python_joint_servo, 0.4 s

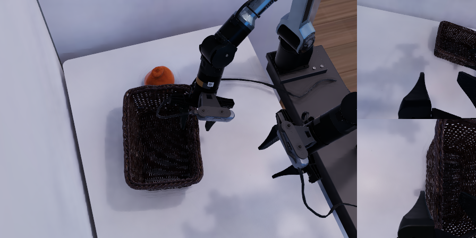R joints 21 96 -57 17 34 -73, 333 -135 112, 27 28 -92, 96 -18 23, 60. L joints -74 83 -63 44 65 -98, 226 59 236, 65 -5 -76, 12 -98 16, 61. Camera 526 393 1112, -13 -48 -87, -96 27 0
right.servo_j([0.368, 1.671, -0.993, 0.301, 0.599, -1.272])
right.gripper.move(0.060)
left.servo_j([-1.283, 1.451, -1.097, 0.764, 1.138, -1.713])
left.gripper.move(0.061)

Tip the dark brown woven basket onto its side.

right.servo_j([0.372, 1.741, -0.982, 0.330, 0.538, -1.307])
left.gripper.move(0.060)
